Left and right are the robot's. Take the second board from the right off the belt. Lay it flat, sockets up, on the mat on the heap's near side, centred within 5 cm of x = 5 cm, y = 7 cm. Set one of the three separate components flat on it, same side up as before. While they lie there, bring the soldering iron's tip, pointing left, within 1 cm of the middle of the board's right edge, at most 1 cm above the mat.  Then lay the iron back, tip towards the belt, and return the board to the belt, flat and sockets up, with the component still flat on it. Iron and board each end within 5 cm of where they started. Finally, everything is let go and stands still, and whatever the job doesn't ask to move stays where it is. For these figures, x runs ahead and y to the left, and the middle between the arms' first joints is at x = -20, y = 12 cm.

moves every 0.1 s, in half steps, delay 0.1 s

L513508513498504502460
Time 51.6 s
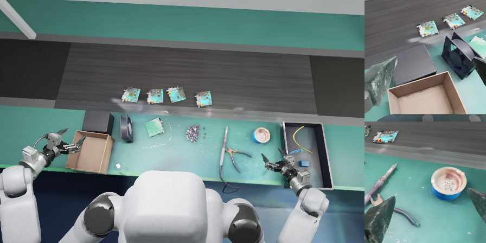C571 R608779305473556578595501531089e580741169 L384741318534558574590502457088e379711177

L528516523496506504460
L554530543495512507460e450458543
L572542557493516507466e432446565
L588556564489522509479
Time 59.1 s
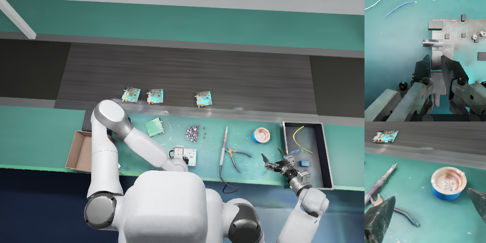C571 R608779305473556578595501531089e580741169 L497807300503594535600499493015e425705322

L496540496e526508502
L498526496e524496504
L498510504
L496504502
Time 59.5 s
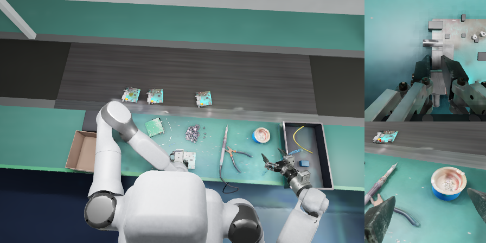C571 R608779305473556578595501531089e580741169 L497814298502594535600500493015e430707322

hold
hold
R485504507496502500460 L498500500502500502514
R469506515492506499460 L498500500502500502514
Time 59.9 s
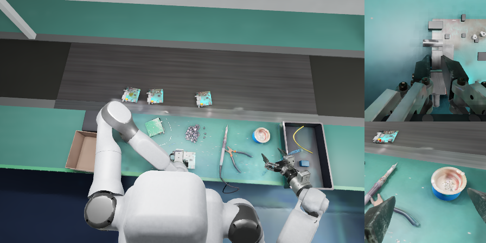C571 R608779305474557578595502531085e580741169 L497815298502594535600500493015e430707322

R435510530486508497460 L502500500500500500512
R412514543482512498460e515502511 L500502502500500500505
R388512553480512498469e633380503 L498482500
R378518552474512498481 L500464500
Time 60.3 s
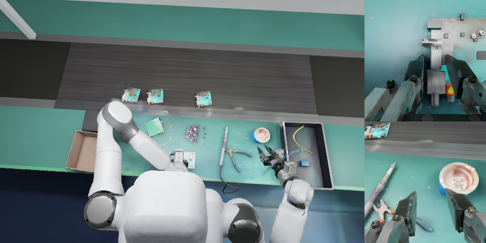C571 R598781312482564575598503520032e584739171 L497814298502594535600501493027e430705323

R367544539462514498493e732320615 L492432503500502498500e482440506
R347560537455516496500e717368694 L480412504498506498500e462420504
R336570534449516495500e699396772 L451408513496512500500
R334572532447518493500e655446821 L427414515494514501500
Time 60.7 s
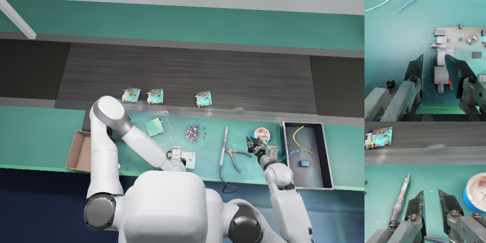C571 R581782324488571569599507510019e610722184 L492801299502594533600501490027e423694322

R348576527445520487500e563572805 L411420518494514501500
R372578524442522481500e479644789 L413420516494516499500
R369574537444522479500e419674789 L417426516494516499500e354412401
R343566555446516481500e412622826 L421432516494514501500e369430388
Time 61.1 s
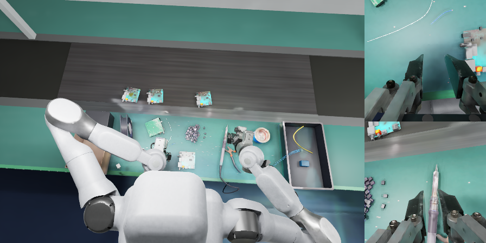C571 R561793329493584554599511495019e621728217 L475785303505596527598500479027e394678311

R328554567452510482500e424538845 L441452514496508502500
R336546568458506482500e428468838 L463468510498504500500
R379534558466504479500e436440777 L482484504
R424524549476504478500e443434708 L494494503
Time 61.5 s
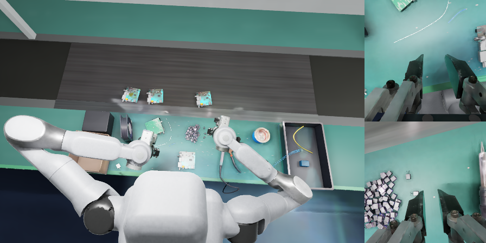C571 R538803336498594533598508483019e612740253 L465777305506597524596500473027e376669294

R472506539491502485500e465452614
R498496522501498492500
R502500504
hold
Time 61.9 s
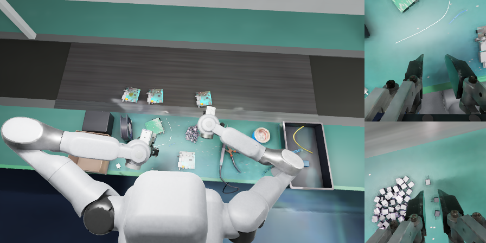C571 R531805341506596527598499482019e605733276 L464776305506597524596500473027e375669293

hold
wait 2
R500520504
R499538510500496500500
R501554508e501488510
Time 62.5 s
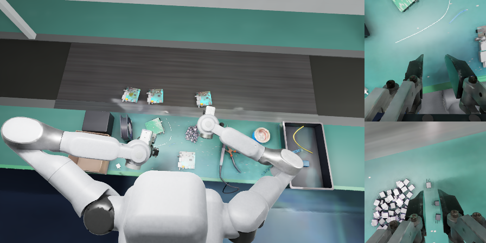C571 R531806342506596528598499482019e605733276 L464776305506597524596500473027e375669293

R503558508e501484514
R509534507
R506520503
R499516506
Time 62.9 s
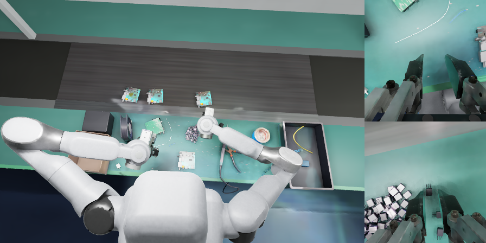C571 R532815344506596527599499484019e605732278 L464776305506597524596500473027e375669293

R500514502498498500495e503480514
R500510496498498500495e505474516
R504500504500500500493
R502502500500500500494
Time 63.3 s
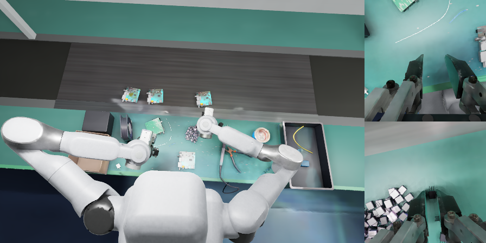C571 R531817345505596527599499485015e605729280 L464776305506597524596500473027e375669293

R502502500500500500495
R502502498500500500495e503488506
R502500498500500500495e503488506
R502500500500500500495
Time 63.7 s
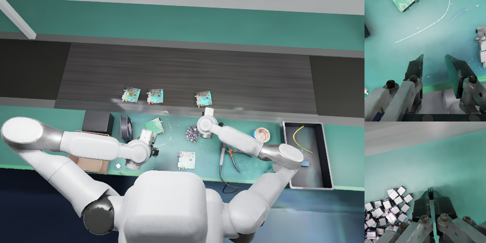C571 R531818345505596527599499485007e605728280 L464776305506597524596500473027e375669293

R500500500500500500495
R498500500500500500495
R498480500500500500506
R500462500
R498452504
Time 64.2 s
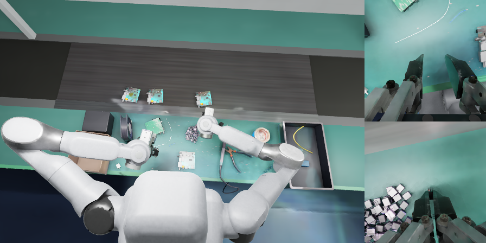C571 R532817344505596526599499485007e605727281 L464776305506597524596500473027e375669293

R499452506
R499470506e507470511
R499486506e505476510
R504498502
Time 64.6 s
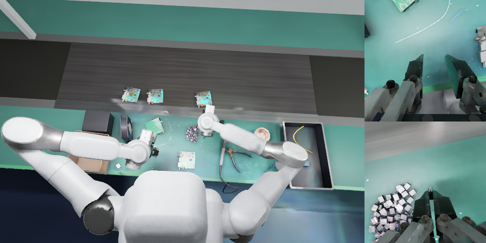C571 R531809344505596527599499485007e607723282 L464776305506597524596500473027e375669293

hold
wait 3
R490498481
R480498464
R463498427
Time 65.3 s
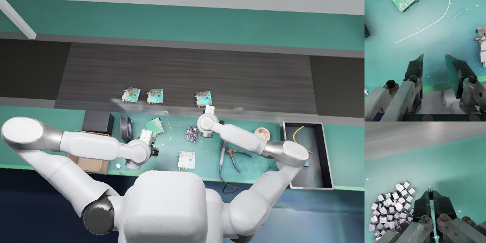C571 R531808344505596527599499484007e607722283 L464776305506597524596500473027e375669293

R452498400e497500506
R438498381e489502513
R440494379
R436494377
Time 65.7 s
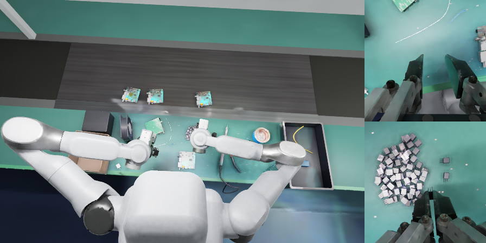C571 R522807324506596527598499483007e605723284 L464776305506597524596500473027e375669293

R434498372498494502500
R443510391500494500500
R455524408500494498500e430476569
R475540444
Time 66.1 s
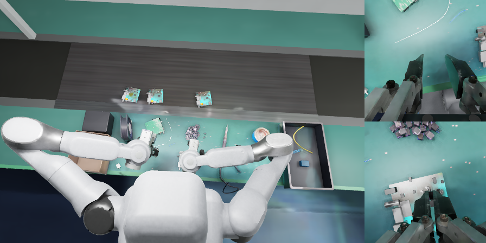C571 R510808301505596527599500483007e596722293 L464776305506597524596500473027e375669293

R490546477
R501538494e484488518
R501526494e482474524
R503510506
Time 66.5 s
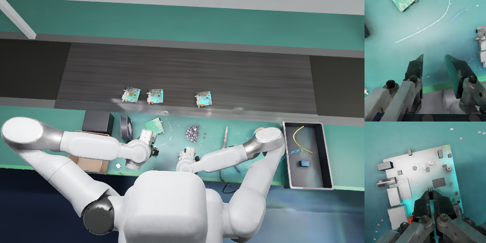C571 R508816295504596526599500485007e590721298 L464776305506597524596500473027e375669293

R502504504
hold
hold
hold
R498500500500500500514
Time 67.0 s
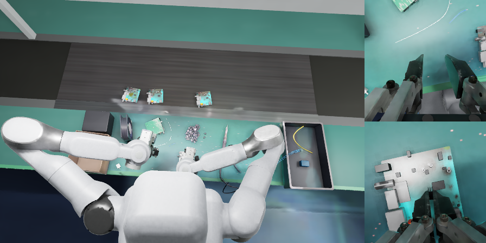C571 R508817295505596526599499485007e589719300 L464776305506597524596500473027e375669293

R500498500500500500506
R500498500500500500508e490472517
R500496500e484464524
R500480502502498500514
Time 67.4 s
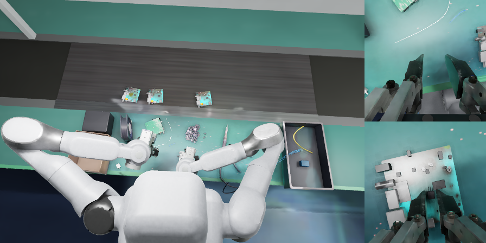C571 R508817295505596526599499484015e588717301 L464776305506597524596500473027e375669293

R500464500500498500512
R510442503502500500509
R519422514e519422508
R559446527508502501500e557414485
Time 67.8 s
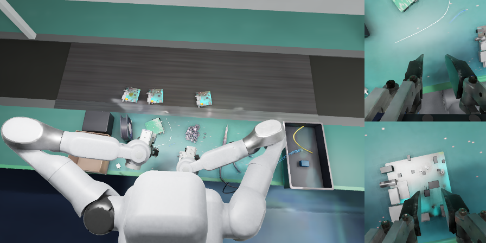C571 R510809295506596526599498486028e590710302 L464776305506597524596500473027e375669293

R597474545516502500500
R624496534512506495500
R622498533510506495500
R620496537512506497500
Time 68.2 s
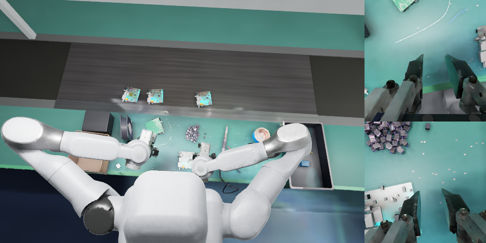C571 R525803302506594534599499485029e603698295 L464776305506597524596500473027e375669293

R622496535512508499500
R613498529510508499500
R605498528510506497500
R576498521508506497500
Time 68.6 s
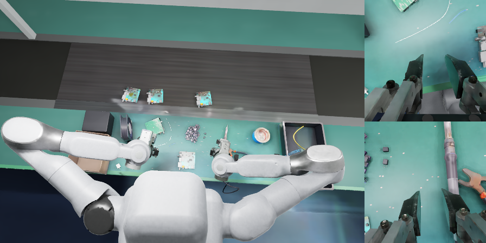C571 R550803311508590543599499483029e622690271 L464776305506597524596500473027e375669293

R553500513504506500500e528500433
R523500508e514506460
R508500503
R496498500
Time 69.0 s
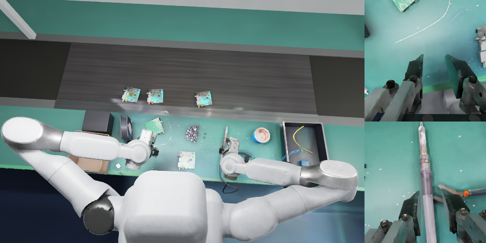C571 R559803314510589545598498481029e628689259 L464776305506597524596500473027e375669293

R496498500
hold
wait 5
R501520510
R500542518500502500500
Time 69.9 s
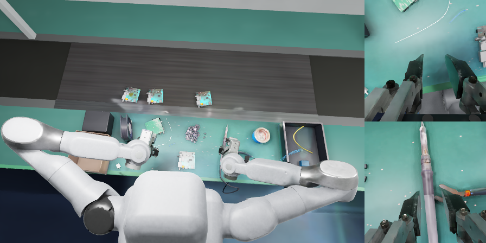C571 R558803314509589545598499481029e627689260 L464776305506597524596500473027e375669293

R506558524
R504560524
R505542516
R505526508e495520509
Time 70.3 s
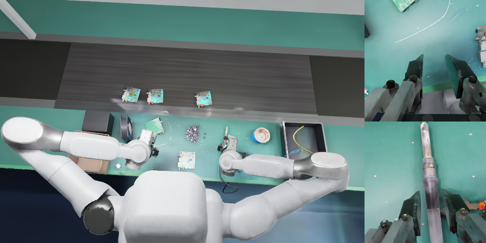C571 R559811319510588546598500480029e625692266 L464776305506597524596500473027e375669293

R503522508e496518504
R503514506500502500471
R502506502500502500471
R500502498500500500481
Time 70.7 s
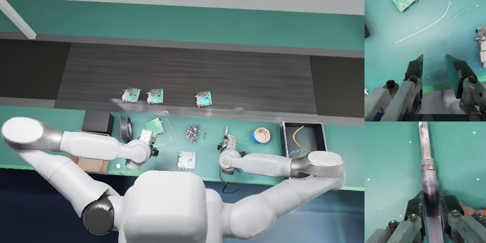C571 R559815320510589545598499479018e624695268 L464776305506597524596500473027e375669293

R500502498500500500485
R500502498500500500485
R500502498500500500485
R500484498
R500464498
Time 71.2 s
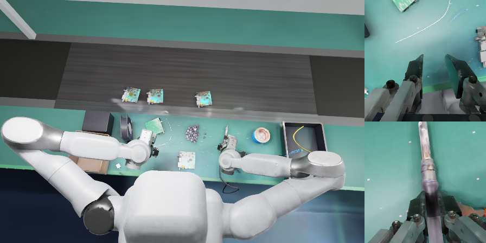C571 R559815320510589545598499479016e624694267 L464776305506597524596500473027e375669293

R498452504
R499452506
R499470506
R500486504
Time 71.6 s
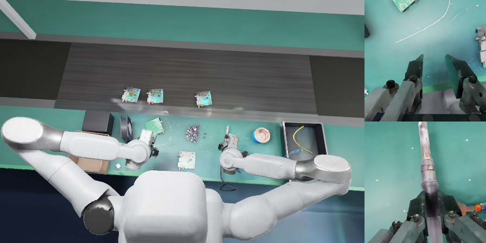C571 R559808320510589545598499479016e626692264 L464776305506597524596500473027e375669293

R500496502
hold
hold
hold
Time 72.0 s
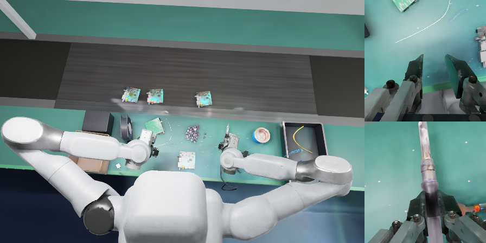C571 R559807320510589545598499479016e626691263 L464776305506597524596500473027e375669293

hold
R498498498498490498490
R497496492498482496490
R496496482496468496490
R493498473491456495490
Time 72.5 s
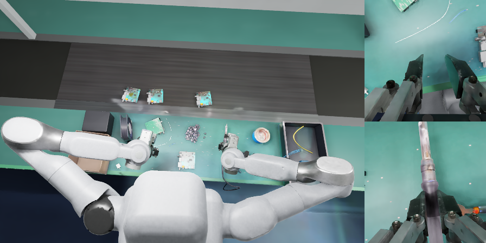C571 R558806319507589545599498490016e627690261 L464776305506597524596500473027e375669293

R497496470491452493490
R495494470491450495490e518496434
R495494468491450495490e516500434
R495494472493450495490
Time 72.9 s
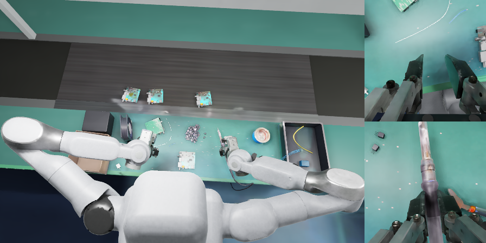C571 R556806314496591540597494523016e630688251 L464776305506597524596500473027e375669293

R493494473493448493490
R495496470491448493490
R495494470491448493490
R498494474491450493490
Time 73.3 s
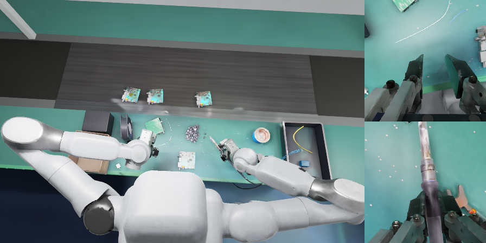C571 R553804306484594530577493564016e631686243 L464776305506597524596500473027e375669293

R498494474491448493490
R502494478493446491490
R502496474493448491490
R497496472491448493490e470428565
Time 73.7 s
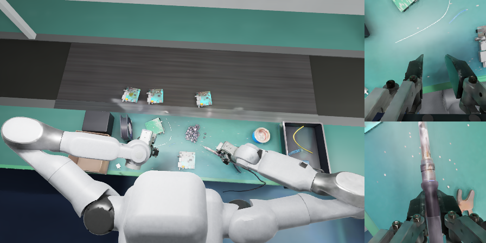C571 R551803301480596518551494586016e630679248 L464776305506597524596500473027e375669293

R496498474491450493490e458418584
R502502478493448489490
R494524480495466492490
R487542485498484496490
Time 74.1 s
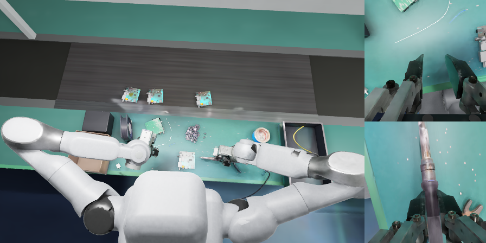C571 R549803295480598504513498599016e622665263 L464776305506597524596500473027e375669293

R487540487498494498490e464498566
R489528493e463490558
R502516496
R505508493
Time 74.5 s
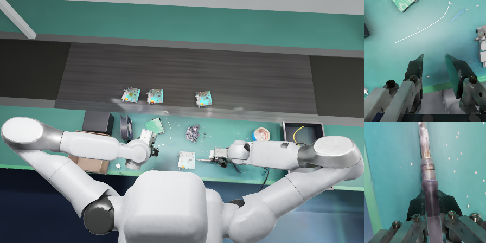C571 R546809294480598503508498600016e617664274 L464776305506597524596500473027e375669293

R504504496
R504502498
R504502498
R504502498
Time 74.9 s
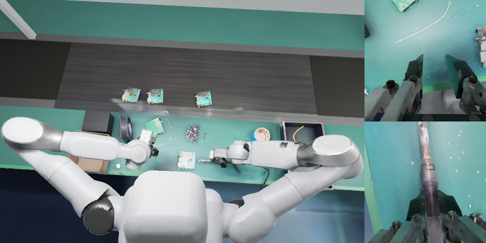C571 R546809294481598503508499600016e616664275 L464776305506597524596500473027e375669293

R504502498
hold
hold
hold
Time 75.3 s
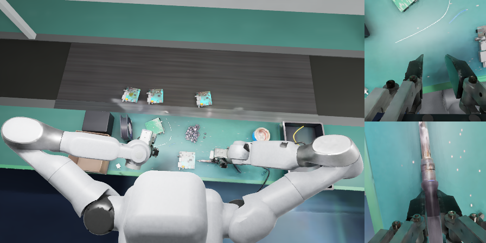C571 R546809294481598503508499600016e616664275 L464776305506597524596500473027e375669293

hold
hold
hold
hold
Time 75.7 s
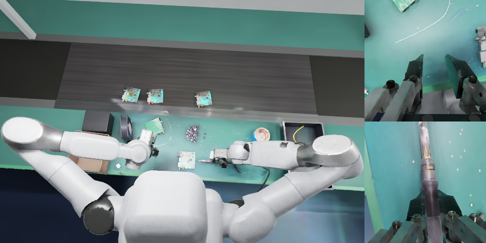C571 R546810294481598503508499600016e616664275 L464776305506597524596500473027e375669293

hold
hold
hold
hold
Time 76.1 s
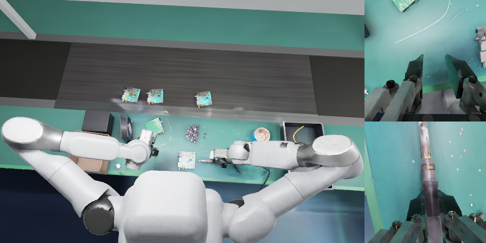C571 R546810294481598503508499600016e616664275 L464776305506597524596500473027e375669293

hold
hold
hold
hold
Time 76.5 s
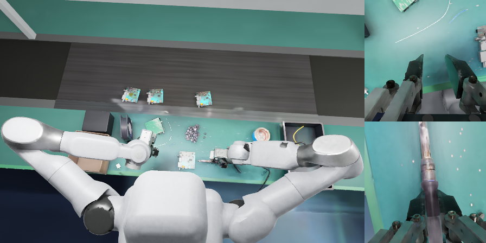C571 R546810294481598503508499600016e616664275 L464776305506597524596500473027e375669293

hold
R506482503
R515466505500502500490
R518464518504522504490
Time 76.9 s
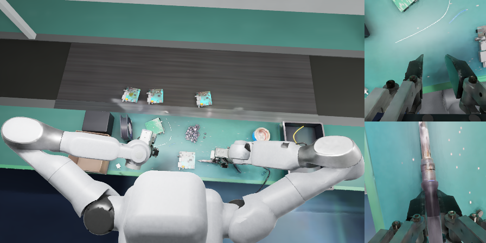C571 R548808294481598502508499600016e617663273 L464776305506597524596500473027e375669293

R519470528507540505490e523484446
R513484529509550507490e520498458
R511496529509550505490
R508504521507552507490
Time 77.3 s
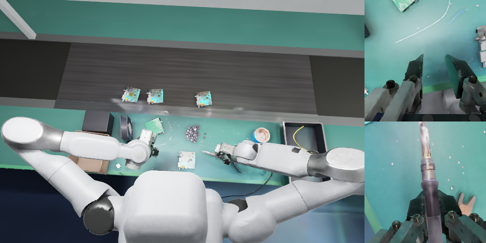C571 R551803300480597513537495593016e621662263 L464776305506597524596500473027e375669293

R502504524509552507490
R500504524507552507490e509524491
R498504522507550509490e501514508
R504504524509548507490
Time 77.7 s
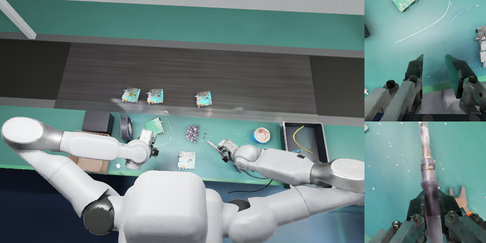C571 R553804306484595527570492571016e626669257 L464776305506597524596500473027e375669293

R502506520507550507490
R498506522507550507490
R498506524507550507490
R498506522507550507490
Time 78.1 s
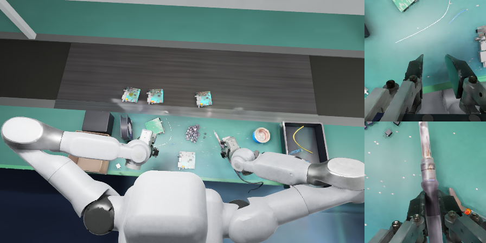C571 R556804312492592538592492539016e626674259 L464776305506597524596500473027e375669293

R498506522507550507490e495538529
R498508522507548507490e491540533
R500510524507550507490
R500522522507544507490
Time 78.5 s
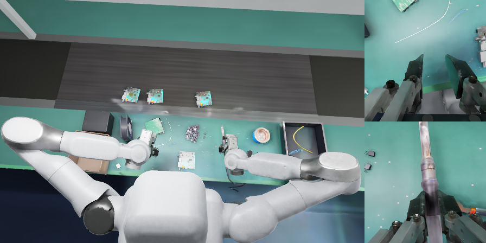C571 R557805318503590544600496501016e625681266 L464776305506597524596500473027e375669293

R496532520507538505490
R499542506502520502490
R492544499e490536519
R497536494e497530506
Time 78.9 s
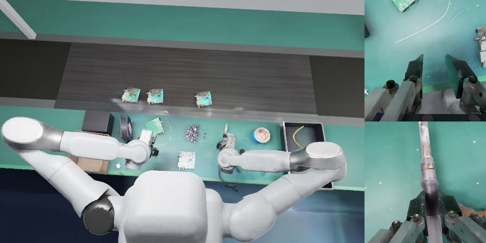C571 R558811322511588546598499480016e620687275 L464776305506597524596500473027e375669293

R498526496
R496512498
R496504500
R496502498
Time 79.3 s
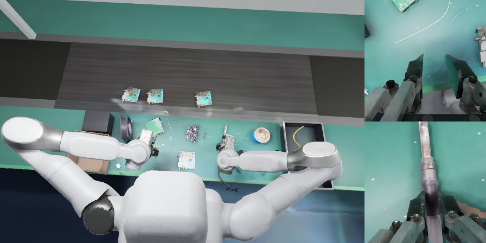C571 R558816321511588546598499480016e620690276 L464776305506597524596500473027e376669293

R496502498
R496502498
R496502498
R496502498
R496502498
R496502498
R496502498
R496500498
R496500498
R496502498
R496502498498500502514 L514512495502498500500
R496500498498500502514 L529522489504496500500
R496500500500500502511 L554544475504492500500
